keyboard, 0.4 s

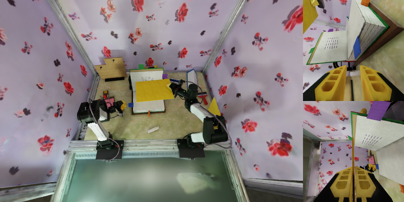R 122 690 529, -83 3 56, 3 100 0, 3. L -229 887 483, 80 21 56, -7 96 -26, 27. Camera 963, 0 86 50, 100 0 0

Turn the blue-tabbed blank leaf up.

R> d1 x3 L> d3 f5 s6 i2 e1 x1
